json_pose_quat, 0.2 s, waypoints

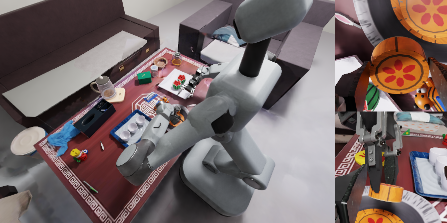R 317 -57 209, -4 99 -10, 99 5 13, 67. L 299 27 135, 18 -60 -78, 38 77 -51, 49. Camera -49 535 1035, 36 -43 -83, -76 -65 0
{"right": {"position": [0.317, -0.057, 0.209], "rotation": [0.451, -0.479, -0.567, -0.495], "gripper": 0.067}, "left": {"position": [0.299, 0.027, 0.135], "rotation": [0.147, 0.157, 0.930, -0.299], "gripper": 0.049}}

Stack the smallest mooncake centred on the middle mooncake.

{"right": {"position": [0.318, -0.066, 0.210], "rotation": [0.450, -0.480, -0.567, -0.496], "gripper": 0.068}, "left": {"position": [0.294, 0.024, 0.129], "rotation": [0.142, 0.187, 0.943, -0.234], "gripper": 0.037}}
